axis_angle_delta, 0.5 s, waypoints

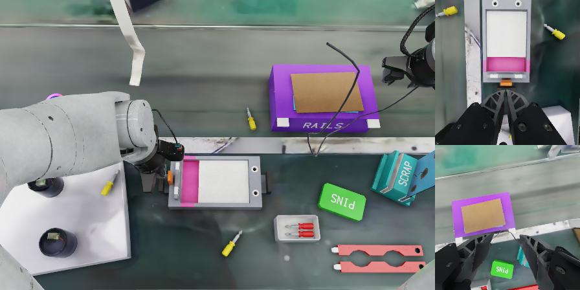R 490 -390 261, 31 -5 -95, -20 -98 -1, 50. L 336 126 114, 0 -14 -99, -100 -1 0, 0. Camera 96 -2 859, 38 0 -92, 1 -100 1

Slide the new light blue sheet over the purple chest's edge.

right position: 10.8 7.1 -6.2; rotation: -0.05 -0.14 0.99 14.7; gripper: 5.0
left rotation: 0.00 0.52 -0.85 0.1
